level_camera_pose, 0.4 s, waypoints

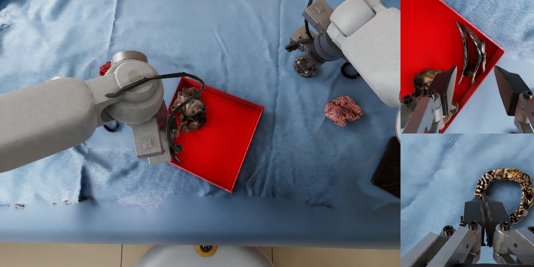R 259 837 338, -6 99 9, 79 -1 61, 4. L -106 750 127, 2 99 -10, -98 0 -19, 44. Camera 856, -2 98 19, 100 2 0
R565709335494599509579499561004 L474688282502599490402500481044

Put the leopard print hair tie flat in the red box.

R564701334494599508579500561000 L474688282502599490402500481045
